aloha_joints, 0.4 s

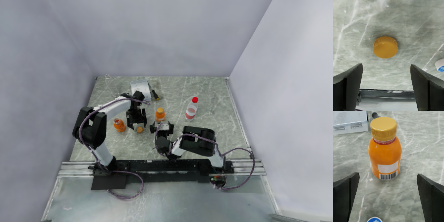R joints 74 121 40 77 72 3, 261 14 78, 100 2 -2, 2 -100 0, 84. L joints -25 101 68 -56 1 -36, 250 163 53, 1 -4 -100, 19 -98 4, 69. Camera -124 8 855, 52 -3 -85, -2 -100 2
[-0.441, 1.770, 1.188, -0.982, 0.026, -0.623, 0.78, 1.292, 2.103, 0.700, 1.345, 1.265, 0.045, 0.94]

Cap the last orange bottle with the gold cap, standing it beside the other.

[-0.448, 1.795, 1.145, -0.951, 0.011, -0.648, 0.78, 1.298, 2.084, 0.657, 1.345, 1.276, 0.054, 0.94]
